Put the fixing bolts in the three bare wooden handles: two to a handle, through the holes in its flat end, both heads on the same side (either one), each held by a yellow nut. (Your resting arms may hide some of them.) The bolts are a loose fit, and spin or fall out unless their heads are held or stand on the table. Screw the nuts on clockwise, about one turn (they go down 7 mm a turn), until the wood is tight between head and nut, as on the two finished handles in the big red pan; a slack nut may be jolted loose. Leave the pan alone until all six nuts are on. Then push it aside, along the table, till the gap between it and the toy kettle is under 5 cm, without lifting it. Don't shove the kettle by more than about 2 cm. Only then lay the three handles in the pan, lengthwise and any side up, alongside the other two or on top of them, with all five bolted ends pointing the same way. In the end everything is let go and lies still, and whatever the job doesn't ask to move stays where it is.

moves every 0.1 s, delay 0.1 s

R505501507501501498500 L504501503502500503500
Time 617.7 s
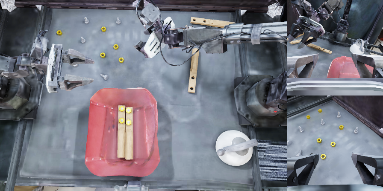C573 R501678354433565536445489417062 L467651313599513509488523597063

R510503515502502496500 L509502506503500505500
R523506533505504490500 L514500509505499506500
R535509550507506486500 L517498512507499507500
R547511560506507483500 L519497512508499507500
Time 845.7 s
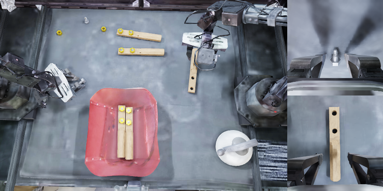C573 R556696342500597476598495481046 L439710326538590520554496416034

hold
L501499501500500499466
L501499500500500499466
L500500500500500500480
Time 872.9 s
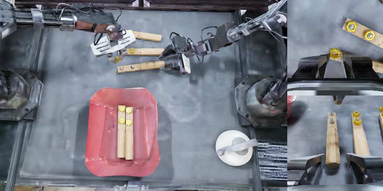C573 R521709345416553489511496401040 L481696346494600501408495460018

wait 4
L503500496500501499490
L506501491
L509502486501501498490
L511504483
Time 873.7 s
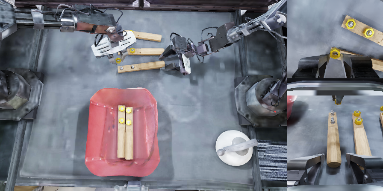C573 R521709344416553489511496401040 L482696345495600501408496461018

L507508489501501499490
L503510495
L500508500
L497506501
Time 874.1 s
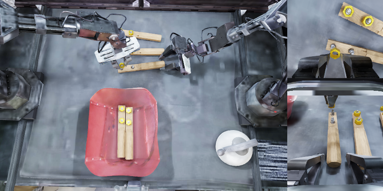C573 R521709344416553489511496401040 L485698341497600502408498462018

L496505500
L496504500
L496504500
L496503500
L497502500
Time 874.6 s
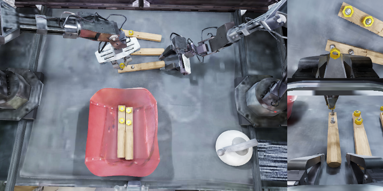C573 R521709344416553489511496401040 L485698341497600502408498462018

L498502500
hold
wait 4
L499503500
L498506500499500501490
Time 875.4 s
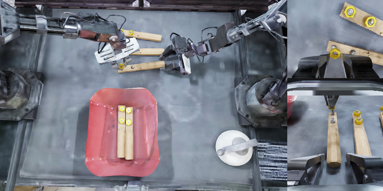C573 R521709344416553489511496401040 L485699341496600502408497462018

L498507499499493502490
L498508500499486502490
L500505501499469501490
L501503501500456501490
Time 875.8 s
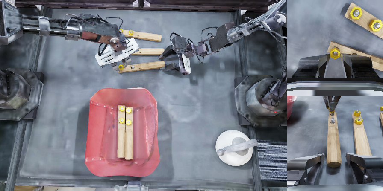C573 R521709344416553489511496401040 L484701341494600501414496450018

L499505501500449502490
L499506501500448502490
L499505500500449502490
L500503501500449501490
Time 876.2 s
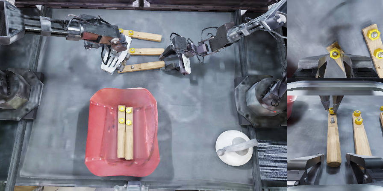C573 R521709344416553489511496401040 L482702341494600497462495408018

L499504500500457501490
L499504499500465502490
L499504499500481502490
L498505498499493502490
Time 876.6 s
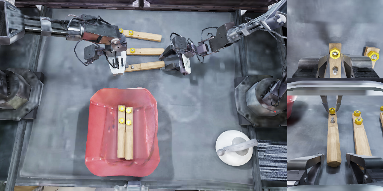C573 R521709344416553489511496401040 L481702341496600494513495401018

L499504498
L499504498
L499504498
L499505498
L499505498
L499504498
L499504498
L499504498
L499504498
L498504498
L498504498
L498505498499510501490
L498505498500521501490
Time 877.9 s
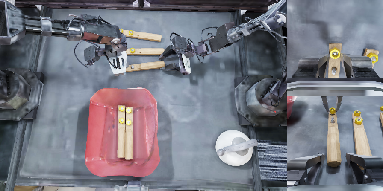C573 R521709344416553489511496401040 L481702341495600494515495401018

L498506497500539501490
L497505497500551501490
L497506496500558501490
L496506497500559501490
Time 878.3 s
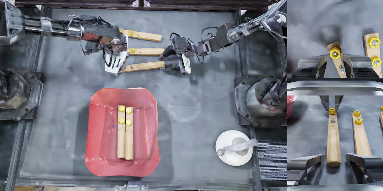C573 R521709344416553489511496401040 L482702341494600498465496406018

L496507497500560502490
L496507497500559502490
L496507498500559501490
L496507498500559501490
